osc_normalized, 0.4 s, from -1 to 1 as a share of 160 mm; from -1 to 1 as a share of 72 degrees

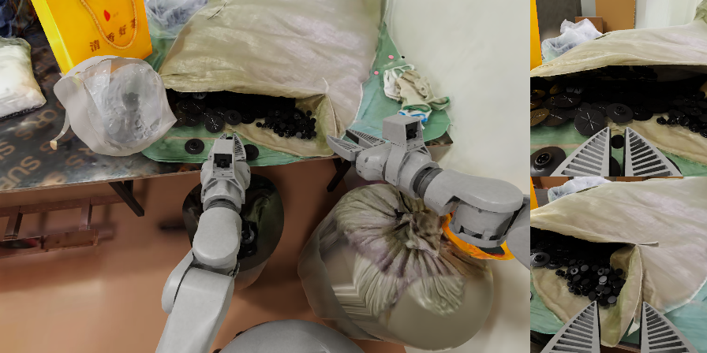R 716 -117 90, 80 25 -55, 29 -96 -1, 48. L 749 151 49, 92 -9 -37, -9 -100 1, 15. Camera 340 158 601, 47 -14 -87, -10 -99 10

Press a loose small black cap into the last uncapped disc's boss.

[0.000, 0.000, 0.000, 0.000, 0.000, 0.000, 0.16, 0.008, -0.321, 0.009, 0.000, 0.076, 0.092, 0.82]
